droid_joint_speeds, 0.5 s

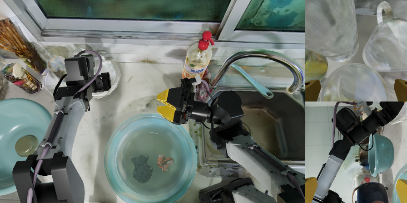R joints 0 78 28 47 -60 89, 325 -82 227, 50 87 -2, -2 -1 -100, 93. L joints -12 123 95 -23 0 -1, 546 115 93, 61 -12 -78, -19 -98 0, 82. Camera 140 3 768, 34 -11 -93, -31 -95 0

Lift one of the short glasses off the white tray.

[0.00, 0.00, 0.00, 0.00, 0.00, 0.00, 0.00, -0.01, -0.01, -0.02, 0.02, -0.02, -0.01, 0.19]
